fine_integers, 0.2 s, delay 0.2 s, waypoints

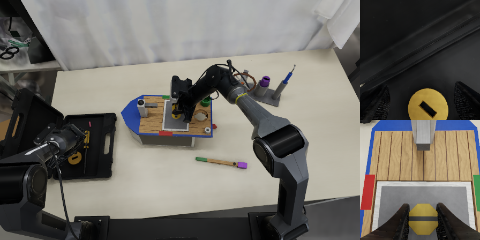R 396 0 168, 2 58 -82, 100 -6 -2, 26. L 277 419 74, 8 50 -86, 89 -42 -16, 65. Camera 0 -11 866, 45 0 -90, -3 -100 -1
39563,22,16761,-19339,-18001,-5895,2551,27725,41931,7446,-23077,-13945,-4717,6467

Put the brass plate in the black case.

39585,-20,15783,-19343,-17894,-5964,0,27851,41908,7625,-23063,-14017,-4624,6520
